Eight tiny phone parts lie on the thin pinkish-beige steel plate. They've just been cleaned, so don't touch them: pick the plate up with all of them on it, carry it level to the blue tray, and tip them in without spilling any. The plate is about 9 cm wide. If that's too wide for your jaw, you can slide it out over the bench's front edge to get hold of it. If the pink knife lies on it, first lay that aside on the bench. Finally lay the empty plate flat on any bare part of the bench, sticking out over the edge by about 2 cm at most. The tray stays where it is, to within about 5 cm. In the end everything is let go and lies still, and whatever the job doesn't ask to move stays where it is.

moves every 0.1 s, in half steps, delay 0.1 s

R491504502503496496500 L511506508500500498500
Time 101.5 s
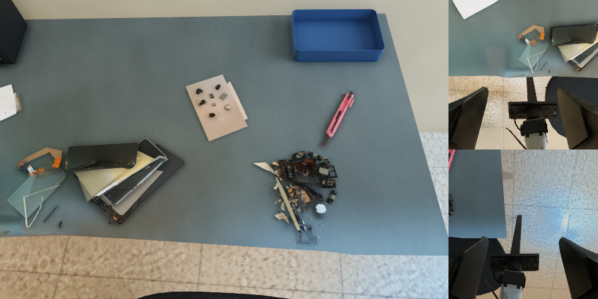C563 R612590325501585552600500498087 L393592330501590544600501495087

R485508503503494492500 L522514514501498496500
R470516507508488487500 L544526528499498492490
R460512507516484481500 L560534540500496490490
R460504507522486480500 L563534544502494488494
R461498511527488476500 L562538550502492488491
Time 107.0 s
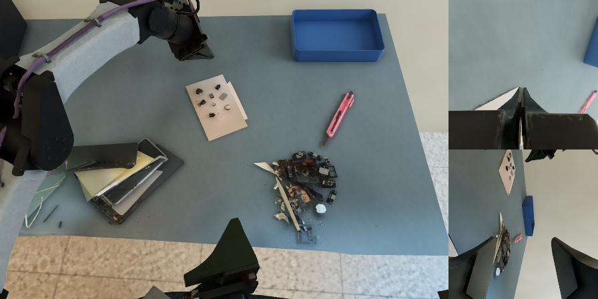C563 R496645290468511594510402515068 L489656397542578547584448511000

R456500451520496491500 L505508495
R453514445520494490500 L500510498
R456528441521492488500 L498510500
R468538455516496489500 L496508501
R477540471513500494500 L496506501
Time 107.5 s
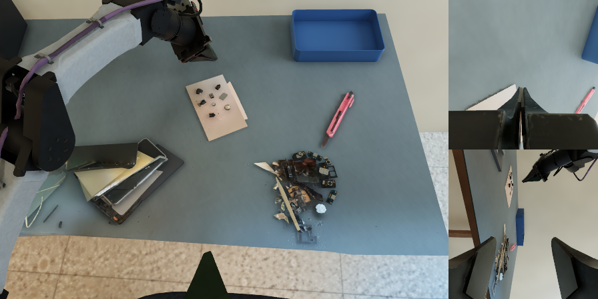C563 R487652280460504592500400504068 L490657396543577546584447511000

R486532485509502498500 L498506502
R493528495506504501500 L498506502
R498524500504506503500 L498504502
R500524502502506502500
R502524502502506502500
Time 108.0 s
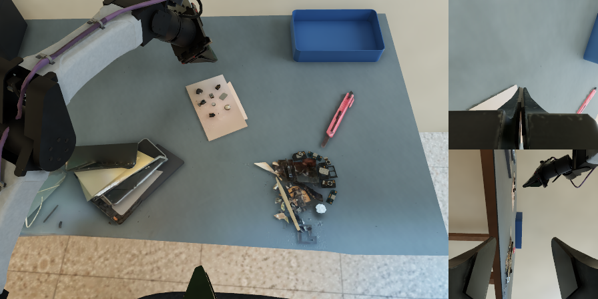C563 R484659278459501591497400499068 L490658396543578546584447511000

R503522505
R504522503
R503522505
R502522502
R502522502
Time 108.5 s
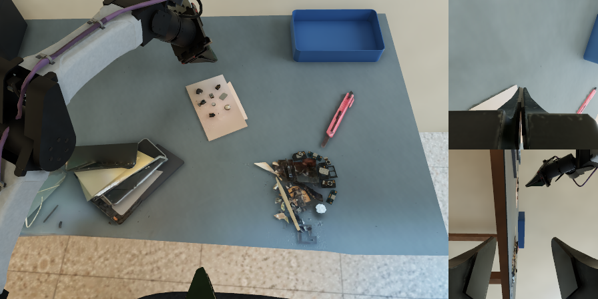C563 R484663278459500591498400499068 L490658396543578546584447511000

R502516502
R502512502
R500508502
R500508502
R500508502
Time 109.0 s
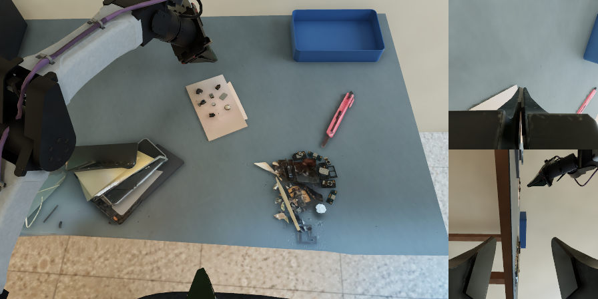C563 R484664278459500591499400499068 L490658396543578546584447511000

R502508502
R504508503
R504504503
hold
hold
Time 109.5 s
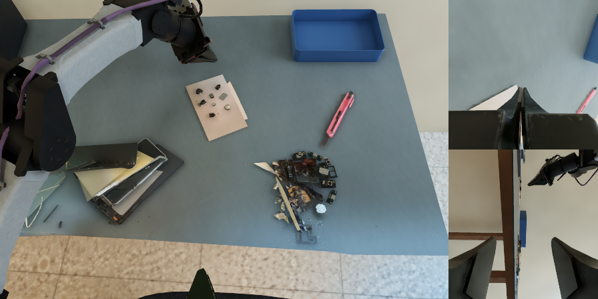C563 R484665278460500592498400499068 L490658396543578546584447511000

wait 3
L502514502
L501528504
L501530504
L501534504
L503532505
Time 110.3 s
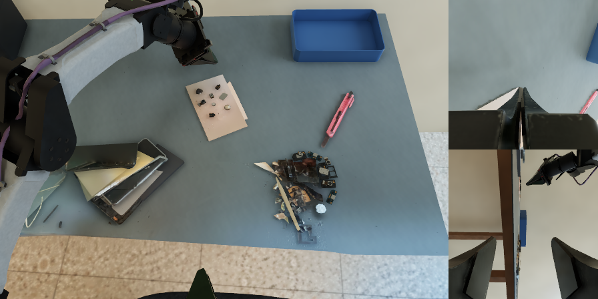C563 R484665278461500592498400499068 L490660396543578546584447511000

L503526505
L501524504
L500524502
L500524502
L500522502
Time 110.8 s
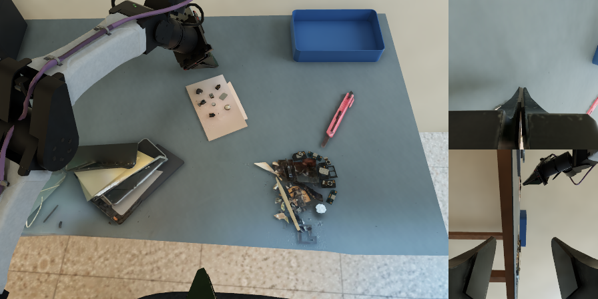C563 R484665278461500592498400499068 L490664396543578546584447511000

L502518502
L502518502
L500520500
L500522500
L498518500
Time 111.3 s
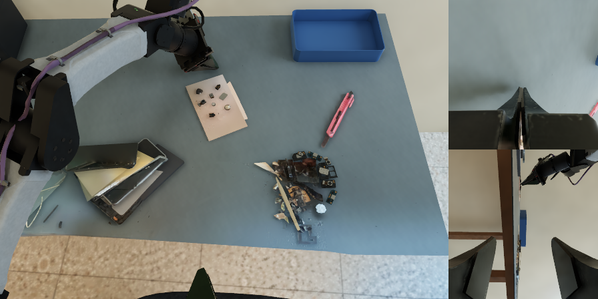C563 R484665278461500592498400499068 L490666396543578546584447511000

L500514502
L500510502
L500510500
L500510500
L500510500
L500510500
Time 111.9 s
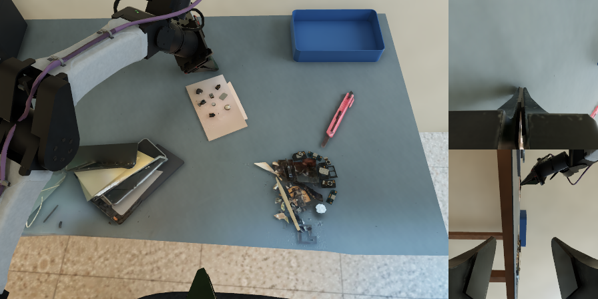C563 R484665278461500592498400499068 L490666396543577546584447511000

L498508500
L498508500
L498508498
L498508498
L498508498
L496508497
L498506498
L498508498
L498508498
L496508497
L498506498
L498506498
L498506498
L498506498
L498506498
L498506498
L501506494
L502506490
L505506483
L509504475
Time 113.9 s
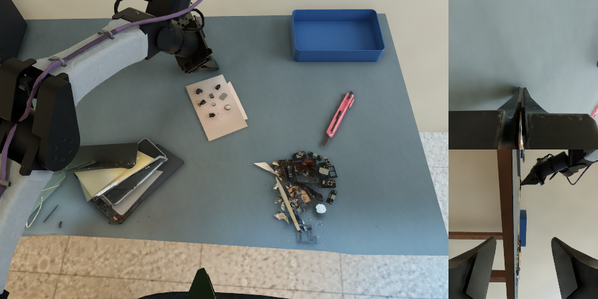C563 R484665278461500592498400499068 L491666397544576547583445511000

L509504463495502503500
L510504455495504505500
L512504447495506507500
L515504440492508509500
L517504432490512510500
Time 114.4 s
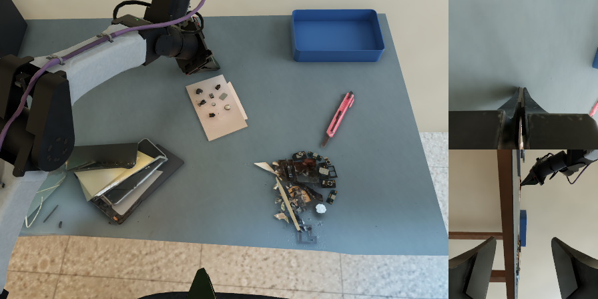C563 R484665278461500592498400499068 L491666397546573550581443510000

L517504428490512510500
L514504435490512510500
L514504435490512512500
L512504437490512512500
L512504433490514512500
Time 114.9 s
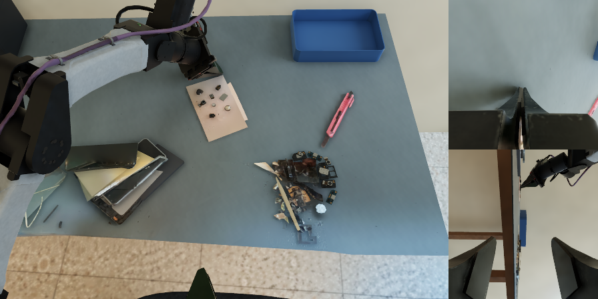C563 R484665278461500592498400499068 L493666393546573549582443508000

L513504429490514512500
L513504429488514512500
L513504429488514512500
L510506435488514512500
L509504439488512512500
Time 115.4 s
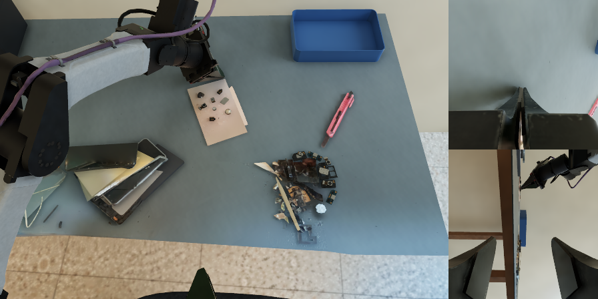C563 R484665278461500592498400499068 L494666391546574549582444507000

L507504440488512510500
L507506442488512510500
L507504442488512510500
L506504444488512512500
L507504442488512510500
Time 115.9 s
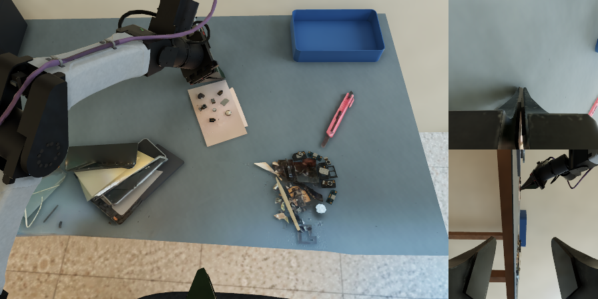C563 R484665278461500592498400499068 L494666390547574549582444506000

L506504444488512510500
L506504444488512510500
L506504444488512512500
L507504442488512512500
L507506438488512512500
L510504435488514512500
L514506425487518514500
L517506418487520514500
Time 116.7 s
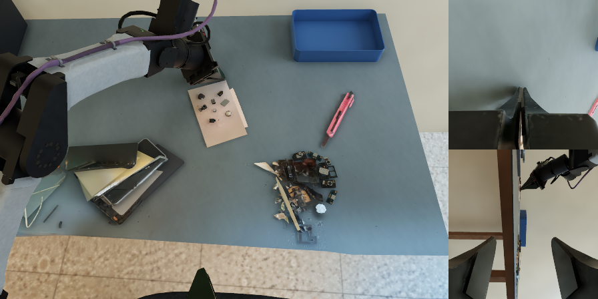C563 R484665278461500592498400499068 L494666389547574549583444506000

L518506412487522514500
L519506408487524514500
L519506408485524516500
L517506408485524514500
L515506407485524514500
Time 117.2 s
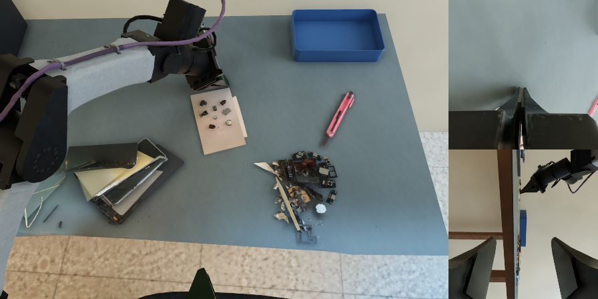C563 R484665278461500592498400499068 L497666384548575547584446501000

L516506405485524514500
L515506407485526514500
L515506409485524514500
L512506413483524513500
L510506414483522513500
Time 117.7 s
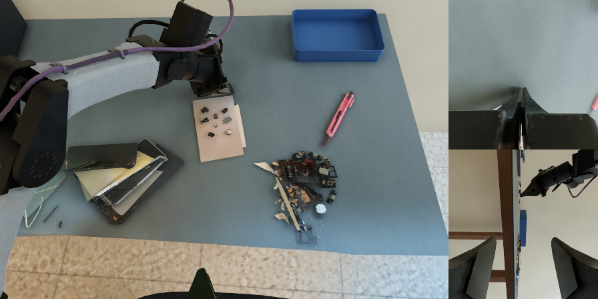C563 R484665278461500592498400499068 L500666379548575545585448496000

L510506414483522513500
L508506412483522513500
L508506414483522513500
L505506420484520511500
L501506427484518511500
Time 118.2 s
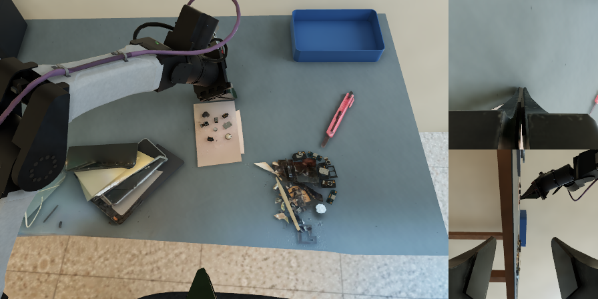C563 R484665278461500592498400499068 L501666376548576543586449493000

L501506431484516509500
L501506431484516509500
L501506431484516509500
L500506433484516509500
L500506433484516509500
L500506433484516509500
L499506451488512508500
L499504471491508504500
L500502488495504503500
L499498504498502502500
L497490514493508507500
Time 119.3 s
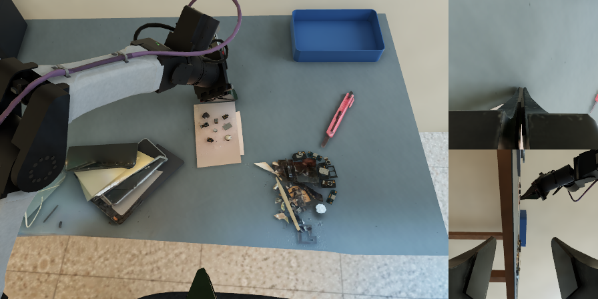C563 R484665278461500592498400499068 L502666376549576542586450492000

L492482519490512512500
L474480507486514522500
L450480495485514528500
L452480487487510524500
L447480488489508524500
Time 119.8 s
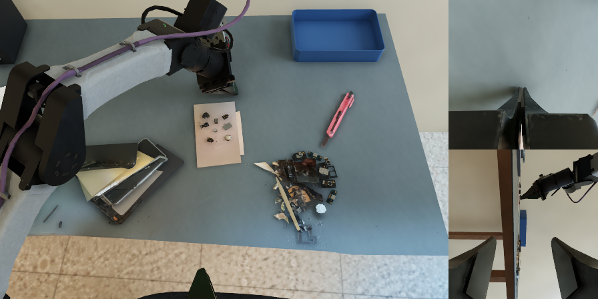C563 R484665278461500592498400499068 L501666379544582535589456491000

L451478489492508523500
L454478494494506523500
L460478495497504518500
L466484496499502514500
L472488497500502510500
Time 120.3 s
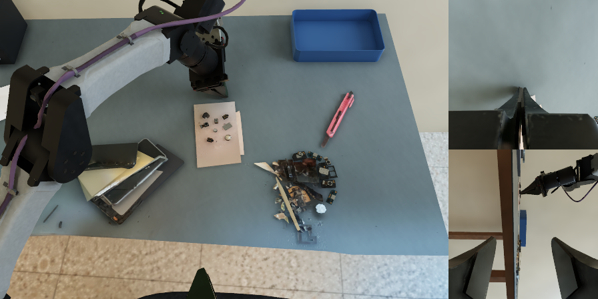C563 R484665278461500592498400499068 L497667377537588529593464491000

L474490497502502511500
L474494497502502511500
L474498497502502511500
L472502497502502511500
L471508495500502512500
L472506495500502512500
L472508495500502512500
L472506495500502512500
